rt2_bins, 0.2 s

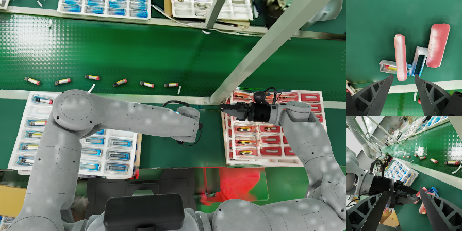R 367 -304 226, 21 93 -30, 56 -37 -74, 52. L 347 -173 90, 28 -16 -95, 23 97 -9, 40. Camera 132 2 971, 26 -14 -95, -4 -99 14

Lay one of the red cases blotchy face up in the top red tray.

0 128 128 128 128 128 128 94 127 128 127 128 128 128 128
